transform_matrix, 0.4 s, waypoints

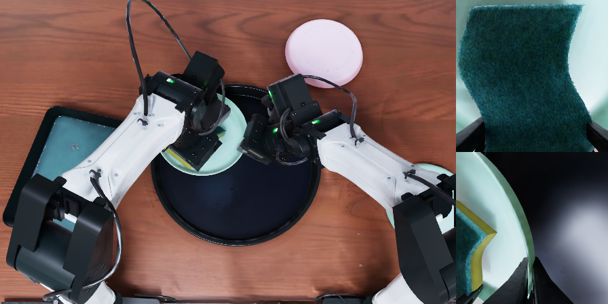R 321 -4 81, 15 57 -81, -25 -77 -59, 5. L 308 101 108, 7 -2 -100, -63 -78 -3, 62. Camera 24 38 890, 33 -1 -94, 1 -100 2
right matrix: 0.956 -0.250 0.151 0.321 -0.291 -0.769 0.569 -0.004 -0.026 -0.589 -0.808 0.081; gripper: 0.005
left matrix: 0.773 -0.630 0.074 0.308 -0.630 -0.776 -0.017 0.101 0.068 -0.034 -0.997 0.108; gripper: 0.062

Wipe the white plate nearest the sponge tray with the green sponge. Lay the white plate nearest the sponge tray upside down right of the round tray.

right matrix: 0.956 -0.246 0.158 0.321 -0.292 -0.772 0.565 -0.004 -0.017 -0.587 -0.810 0.081; gripper: 0.000
left matrix: 0.770 -0.635 0.057 0.328 -0.635 -0.772 -0.014 0.135 0.053 -0.026 -0.998 0.104; gripper: 0.022
